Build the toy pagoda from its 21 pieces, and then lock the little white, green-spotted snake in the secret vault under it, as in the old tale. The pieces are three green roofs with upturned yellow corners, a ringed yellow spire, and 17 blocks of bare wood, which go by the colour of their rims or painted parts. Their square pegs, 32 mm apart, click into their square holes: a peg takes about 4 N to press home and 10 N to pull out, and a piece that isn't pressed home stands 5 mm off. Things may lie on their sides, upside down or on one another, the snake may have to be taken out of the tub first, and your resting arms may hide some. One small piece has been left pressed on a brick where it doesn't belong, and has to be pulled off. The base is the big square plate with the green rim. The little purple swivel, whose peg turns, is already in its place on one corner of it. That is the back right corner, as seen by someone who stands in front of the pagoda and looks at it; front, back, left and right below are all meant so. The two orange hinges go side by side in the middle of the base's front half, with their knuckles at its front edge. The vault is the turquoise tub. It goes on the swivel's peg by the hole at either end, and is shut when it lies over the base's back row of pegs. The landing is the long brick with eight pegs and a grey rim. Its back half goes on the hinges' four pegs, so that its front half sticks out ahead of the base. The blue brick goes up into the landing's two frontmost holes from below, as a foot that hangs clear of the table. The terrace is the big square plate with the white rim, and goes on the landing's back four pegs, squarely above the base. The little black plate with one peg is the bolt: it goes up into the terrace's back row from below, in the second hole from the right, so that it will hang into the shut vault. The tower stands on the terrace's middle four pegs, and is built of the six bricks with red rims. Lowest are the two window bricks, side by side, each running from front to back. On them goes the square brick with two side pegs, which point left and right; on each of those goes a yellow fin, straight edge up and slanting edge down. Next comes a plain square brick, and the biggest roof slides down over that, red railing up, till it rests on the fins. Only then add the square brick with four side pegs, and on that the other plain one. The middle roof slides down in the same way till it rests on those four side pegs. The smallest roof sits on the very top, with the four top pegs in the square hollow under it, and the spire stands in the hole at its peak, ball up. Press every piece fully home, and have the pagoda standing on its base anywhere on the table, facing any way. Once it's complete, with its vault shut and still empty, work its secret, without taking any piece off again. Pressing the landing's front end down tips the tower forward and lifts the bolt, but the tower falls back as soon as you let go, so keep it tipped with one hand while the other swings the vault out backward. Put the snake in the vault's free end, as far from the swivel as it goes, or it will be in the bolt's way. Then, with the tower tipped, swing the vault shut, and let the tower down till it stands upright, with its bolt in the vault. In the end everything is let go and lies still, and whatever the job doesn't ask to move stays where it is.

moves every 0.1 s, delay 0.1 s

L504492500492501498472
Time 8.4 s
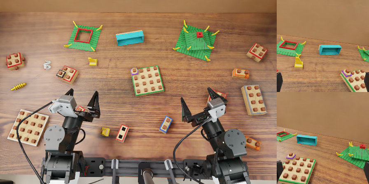C569 R547661314465498594593494535094 L454662314522507597594471481095

L508483501485503496472
L511468503482503494487
L512455506484502493500
L513458511484501494500
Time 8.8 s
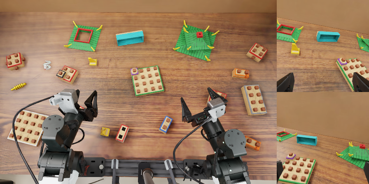C569 R547661314465498594593494535094 L457661314527529592592465484067

L512462515483500494500
L512465519482499496500
L514467521482499496500
L516469525483499497500
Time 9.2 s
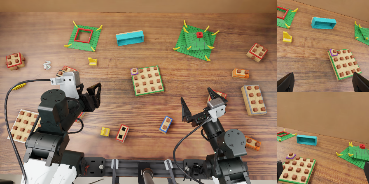C569 R547661314465498594593494535094 L462654317530552580591459492067

L518472527483498498500
L520477530483498499500
L522481532483498500500
L523487532483497501500
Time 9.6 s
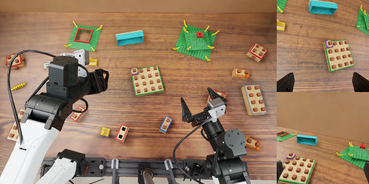C569 R547661314465498594593494535094 L469651325531573561591459503067

L525490532483497502500
L527495533484497503500
L529501533483497504500
L520499524490497503500
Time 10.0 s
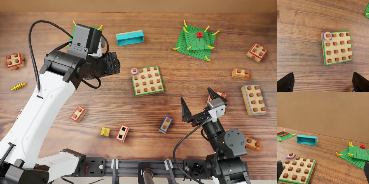C569 R547661314465498594593494535094 L478653334526588539593467513067

L520502522492497504500
L522506521490497506500
L521505521492498505500
L522515519491497506500
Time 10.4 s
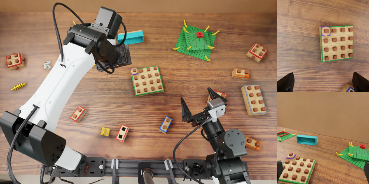C569 R547661314465498594593494535094 L486657339520595524595475519067

L522517517489497507500
L522514517492498506500
L522521515491498507500
L522524511491498509500
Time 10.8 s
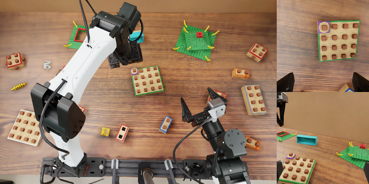C569 R547661314465498594593494535094 L493665342512599508597486522067

L522523511492498508500
L518528511494498507500
L513527511497498505500
L509525510499498504500
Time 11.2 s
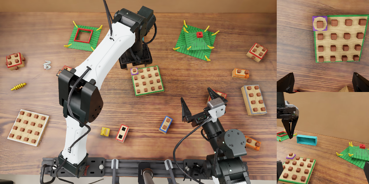C569 R547661314465498594593494535094 L499675344504600496597497523067

L508521508499499504500
L507514508501499503500
L506512509
L505510509503499501500
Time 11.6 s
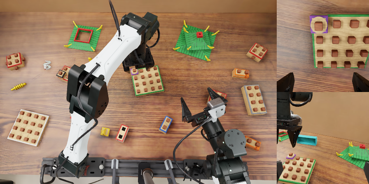C569 R547661314465498594593494535094 L501682344500600492597502524067

L504511508
L502514505
L501517503
L500519502499500503500
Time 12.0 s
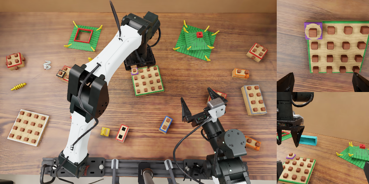C569 R547661314465498594593494535094 L502683346502600496597499525067

L500519501499500503500
L500516501499500503500
L500513501499500503500
L500511501499500503500
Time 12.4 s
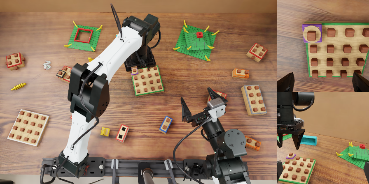C569 R547661314465498594593494535094 L502686347502600495597499525067

L500510501
L500508501
L500507501
L500507501
L500507501
L500507501
L500507501
L500507501
L500506501
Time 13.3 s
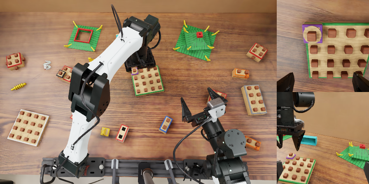C569 R547661314465498594593494535094 L502687346501600495597500525067

L500505501
L500505501
L501504501
L500504501
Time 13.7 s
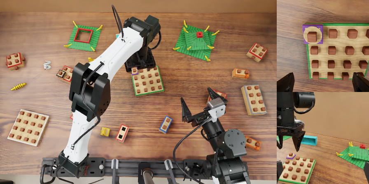C569 R547661314465498594593494535094 L502688346500600495597501525067

L501503501
L501503501
L501503501
L500503501
L500503501
L500502501
L500502501
L500502501
L500502501
L500502501
L500502501
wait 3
L500510500501500500500
L500519500502500499500
L498524496
L497519495
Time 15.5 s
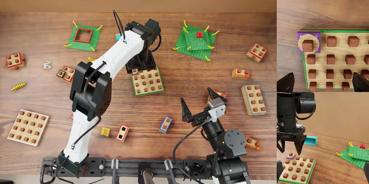C569 R547661314465498594593494535094 L502694348500600496597501525067

L498512497
L498505497
L498504498
L499504499
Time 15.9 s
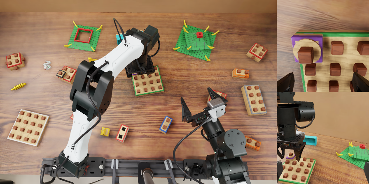C569 R547661314465498594593494535094 L502700347500600496597501525067

L499505499
L499505498
L498503498
L498504498
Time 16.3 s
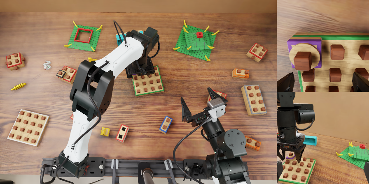C569 R547661314465498594593494535094 L502702347500600497597500525067

L499506498
L498507498
L498506497
L498504497
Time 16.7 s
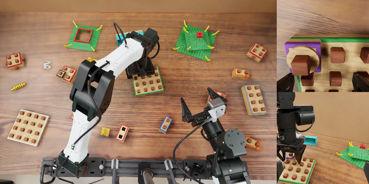C569 R547661314465498594593494535094 L502703347501600497597500525067

L498503497
L498502498
L498502498
L498502498
L498502498
L498502498
L498502498
L498502498
L499501498
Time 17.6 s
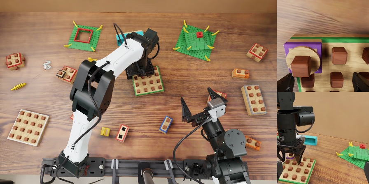C569 R547661314465498594593494535094 L502704347501600497597500525067

hold
hold
hold
L499500500501500500460
L499500500501500500460
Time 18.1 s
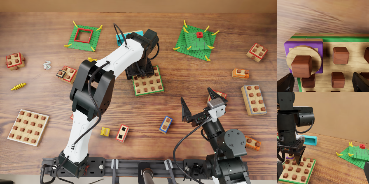C569 R547661314465498594593494535094 L502704347500600497597500525056

L500500500
hold
hold
L500500500500500500514
L500500500500500500522
